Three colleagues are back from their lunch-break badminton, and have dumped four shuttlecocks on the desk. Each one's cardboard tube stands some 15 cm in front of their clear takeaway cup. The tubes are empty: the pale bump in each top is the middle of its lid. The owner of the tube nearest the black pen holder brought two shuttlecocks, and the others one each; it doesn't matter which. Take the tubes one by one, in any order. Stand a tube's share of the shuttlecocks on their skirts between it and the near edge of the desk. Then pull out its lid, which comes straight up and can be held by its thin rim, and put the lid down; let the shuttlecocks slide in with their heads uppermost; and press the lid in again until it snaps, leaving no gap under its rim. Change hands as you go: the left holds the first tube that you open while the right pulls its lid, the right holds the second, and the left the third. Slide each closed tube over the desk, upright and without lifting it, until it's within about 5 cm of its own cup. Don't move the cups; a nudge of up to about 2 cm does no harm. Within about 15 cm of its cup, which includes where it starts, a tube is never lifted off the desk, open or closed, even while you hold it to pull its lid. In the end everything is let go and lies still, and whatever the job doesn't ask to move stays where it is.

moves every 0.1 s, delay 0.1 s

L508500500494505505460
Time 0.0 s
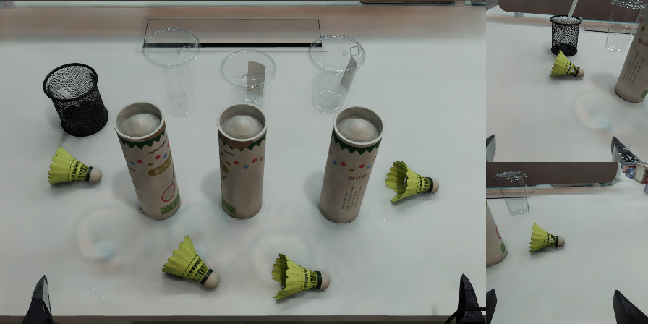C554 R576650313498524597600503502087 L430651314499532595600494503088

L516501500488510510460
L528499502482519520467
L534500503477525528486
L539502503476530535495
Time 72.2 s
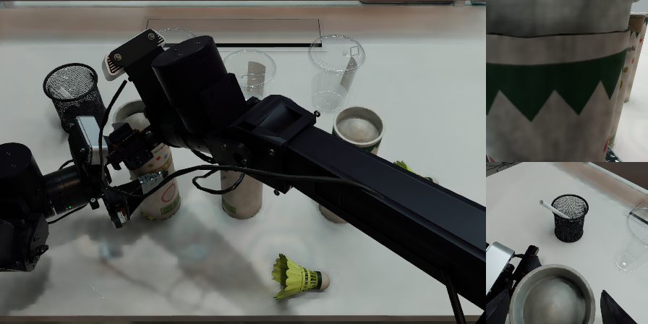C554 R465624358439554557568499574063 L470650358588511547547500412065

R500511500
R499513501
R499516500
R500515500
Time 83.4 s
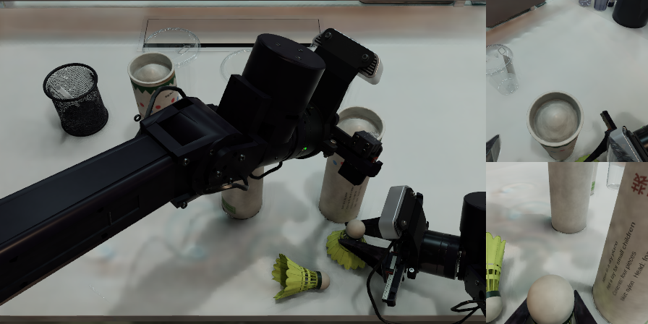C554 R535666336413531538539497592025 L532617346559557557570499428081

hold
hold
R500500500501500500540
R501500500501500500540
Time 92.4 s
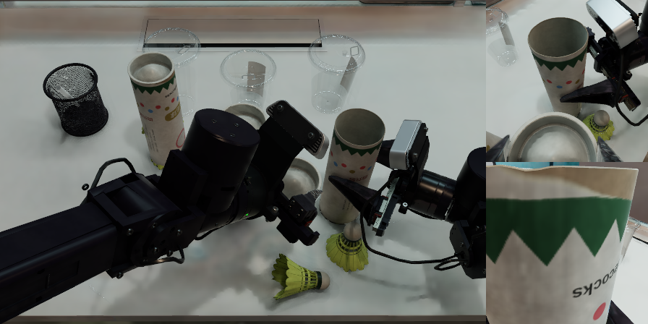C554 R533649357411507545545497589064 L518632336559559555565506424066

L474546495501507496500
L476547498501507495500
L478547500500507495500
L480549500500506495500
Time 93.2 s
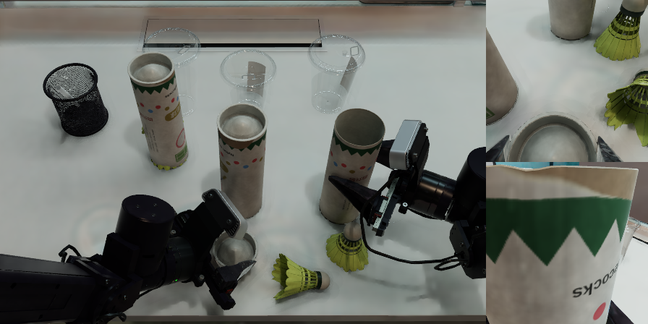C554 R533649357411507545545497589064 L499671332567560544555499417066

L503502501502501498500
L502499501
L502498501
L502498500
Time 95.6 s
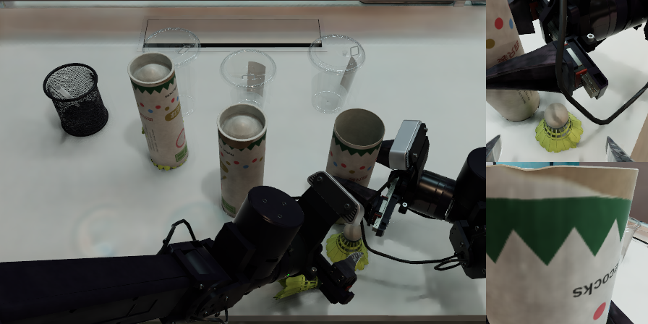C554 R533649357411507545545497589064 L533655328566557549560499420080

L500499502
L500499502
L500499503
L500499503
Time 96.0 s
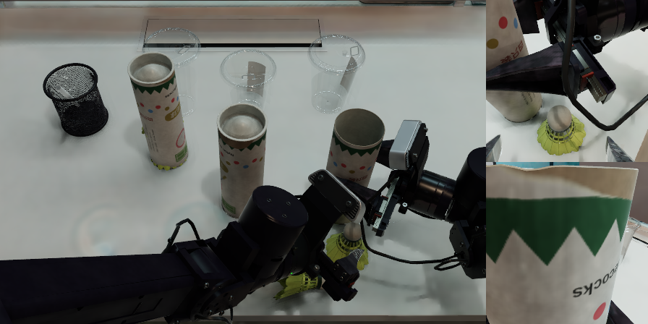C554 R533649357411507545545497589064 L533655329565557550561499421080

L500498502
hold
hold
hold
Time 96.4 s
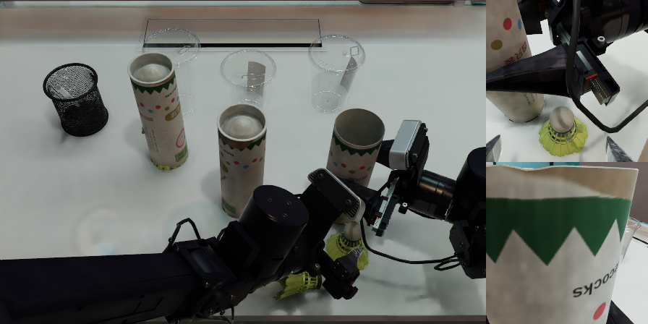C554 R533649357411507545545497589064 L533655330564557551562499422080

hold
L506506502500500500461
L512513505500500500461
L516519508500500500475
L517520509500500500494
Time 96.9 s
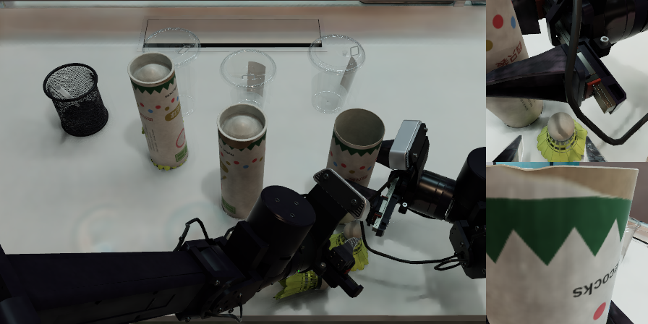C554 R533649357411507545545497589064 L535658331564557551562499422045

L514515508
L511512507
L507505504
L503502501
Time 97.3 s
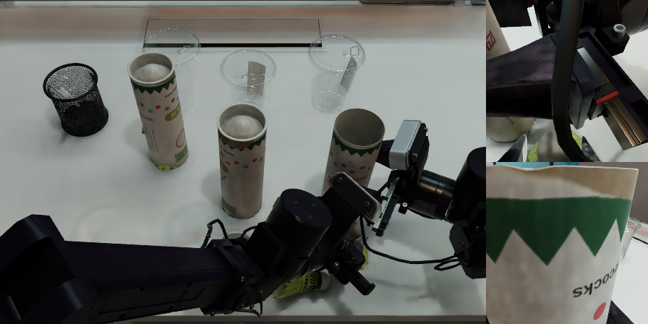C554 R533649357411507545545497589064 L540664334564557551563499422042

hold
hold
hold
L500501499500501500460
L500500499500501500460
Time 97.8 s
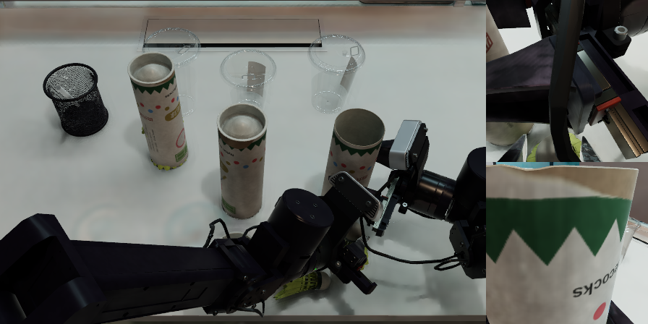C554 R533649357411507545545497589064 L541664335564557551563499422035

L500501499500501500473
L500501500500500500485
L499501500500500500485
L499501499500500500485
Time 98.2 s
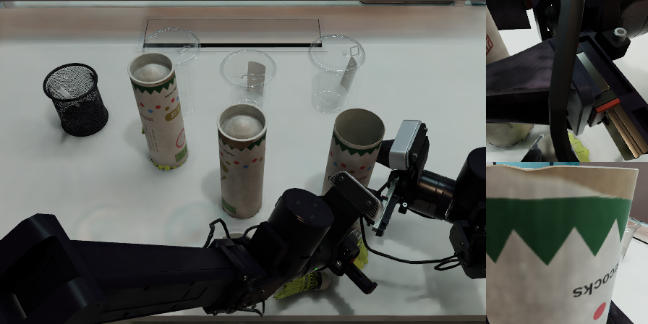C554 R533649357411507545545497589064 L541664335564557551563499422016

L496492498499500501490
L493483497497500502490
L483467494492500505490
L476456492488501506490
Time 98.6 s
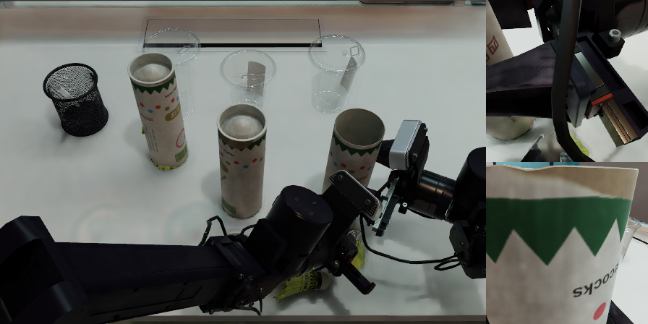C554 R533649357411507545545497589064 L539661333563560549562499422016

L475446493486500505490
L478445495485499503490
L486443497486499500490
L492441500487499496490
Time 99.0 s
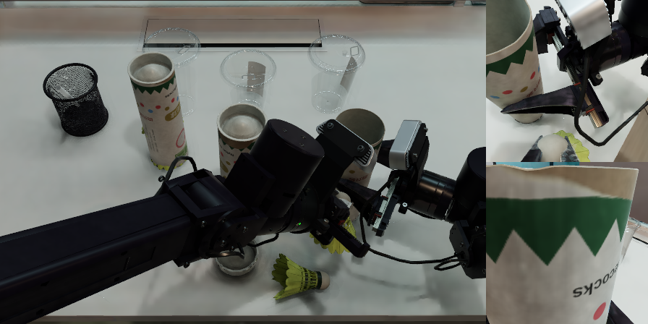C554 R533649357411507545545497589064 L532639332561568540562489423016

L498441506491498494490
L503442510494497492490
L509452522502496495490
L513461533508495498490
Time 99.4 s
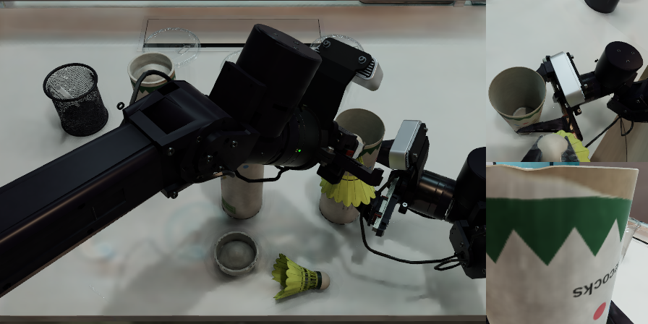C554 R533649357411507545545497589064 L534614336567564538563478425016

L513482541516494504490
L511499544520493508490
L507511531515495508490
L503513516509498504490
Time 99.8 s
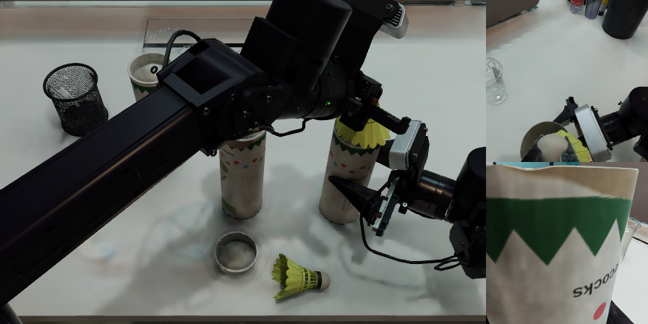C554 R533649357411507545545497589064 L539610351561559553569493428016

L500504506505499501490
L500498502
L499493501
L498494501
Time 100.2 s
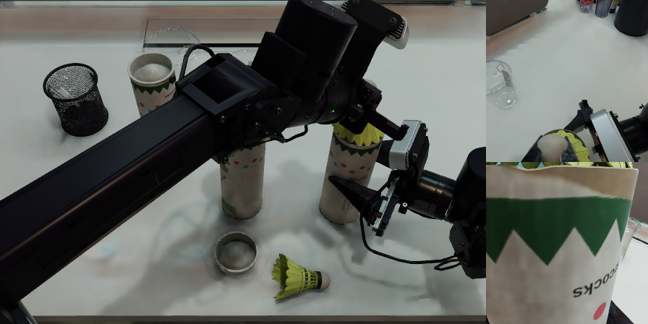C554 R533649357411507545545497589064 L539614355559558556570499428016

L498494501
L499494500
L499495500
L499496500
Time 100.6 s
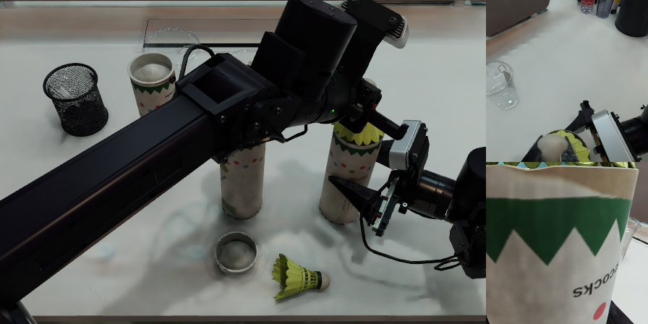C554 R533649357411507545545497589064 L539613355559558557570499429016

L500497500
hold
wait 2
L500504500
L500508500
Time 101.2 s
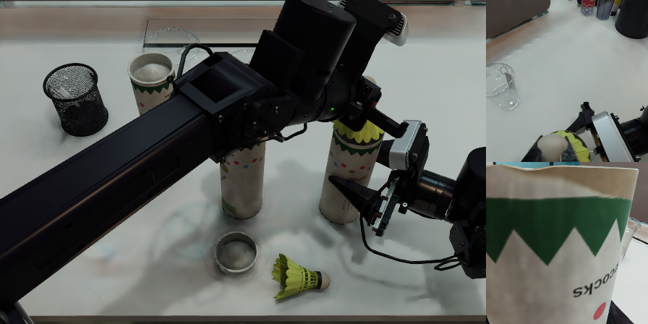C554 R533649357411507545545497589064 L539612355559557558570500429016

L500517500
L501522500
L501527500
L500530501
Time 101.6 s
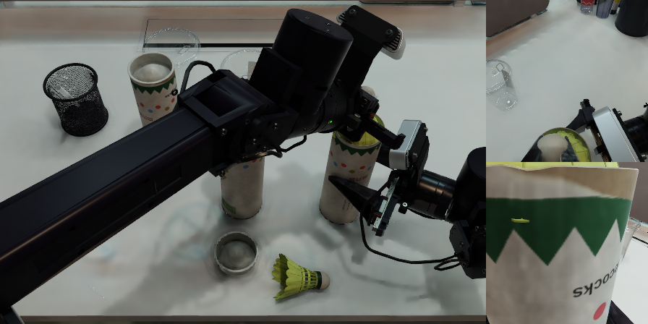C554 R533649357411507545545497589064 L539618354559556557570499428016

L499518501
L500506500
hold
hold
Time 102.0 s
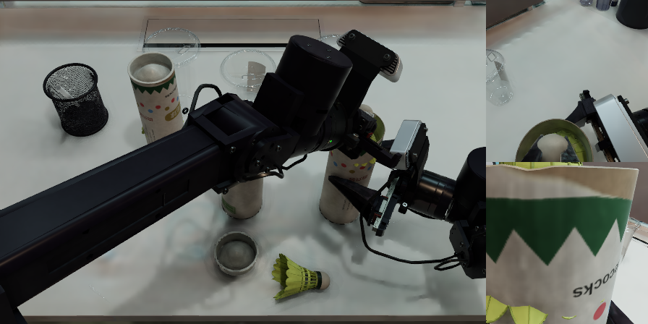C554 R533649357411507545545497589064 L540624354559557557570500428016

hold
L499500500499500500540
L499500500499500500540
L497494497499501500540
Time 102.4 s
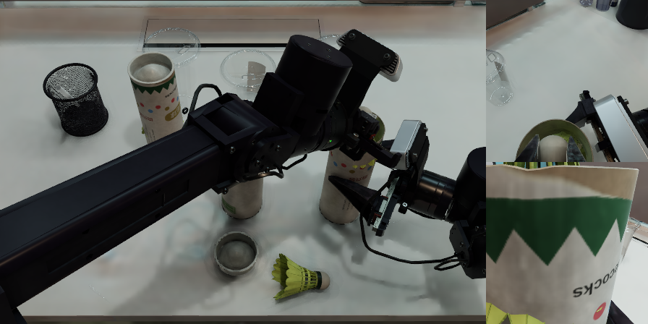C554 R533649357411507545545497589064 L540624354559557557570500428033

L495489495499501500540
L484487484500501502527
L475490474500501504513
L466509466501503507500
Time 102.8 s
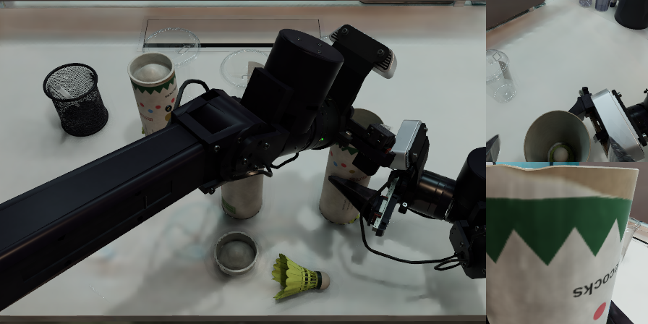C554 R533649357411507545545497589064 L536620350559557557569500428083

L461526463501504508500
L459538466501505507500
L460538470502506504500
L460539476501508500500
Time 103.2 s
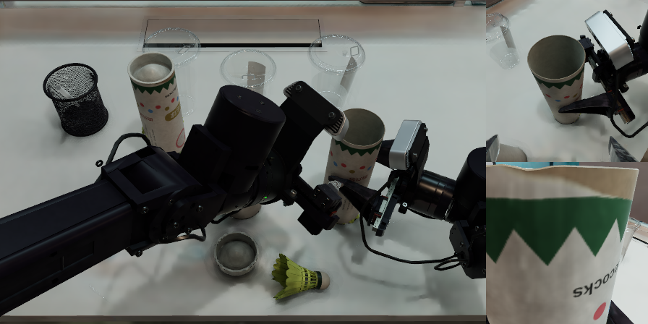C554 R533649357411507545545497589064 L519629336556563554565507425084

L459541482500508498500
L460543487500508495500
L461544488500508494500
L464544492500507494500
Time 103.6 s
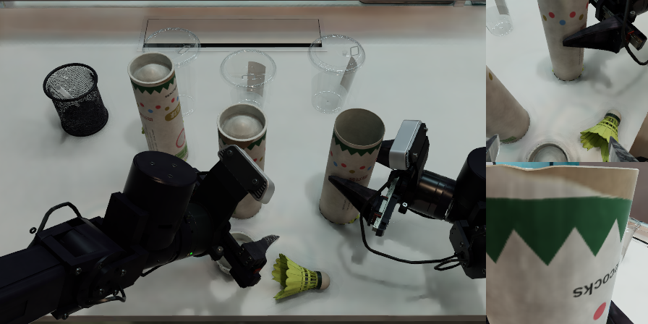C554 R533649357411507545545497589064 L504644329561562550560505420084

L468543494500506494500
L481534497500505495500
L491527500500504497500
L499514501501503498500
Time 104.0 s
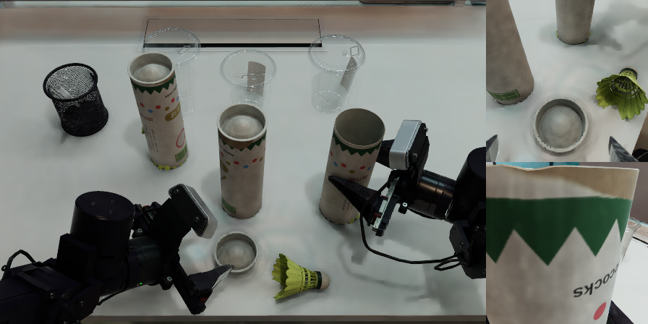C554 R533649357411507545545497589064 L490661327567558546556500417084

L501507498
L501503498
L500504498
L500504498
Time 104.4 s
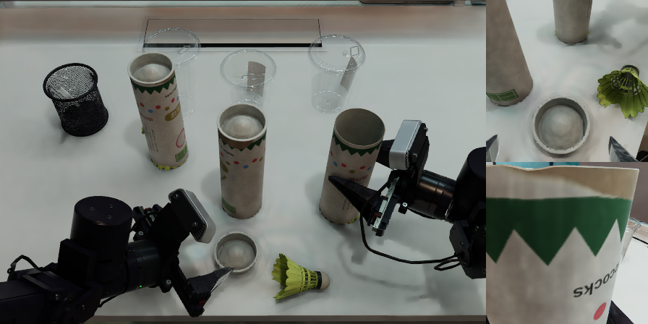C554 R533649357411507545545497589064 L490663327569557546555501416084

L501505498
L501504498
L500502498
hold
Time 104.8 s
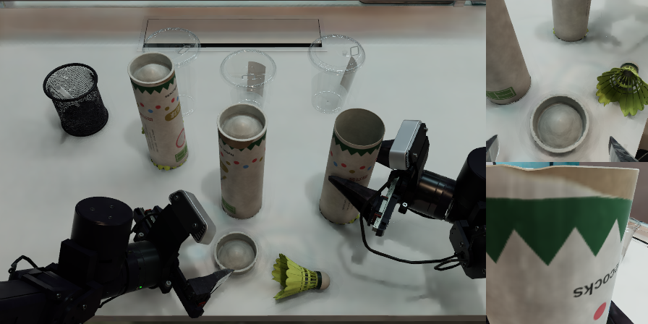C554 R533649357411507545545497589064 L490664327569557545554500416084

hold
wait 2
L506508503
L512516506
L516520511
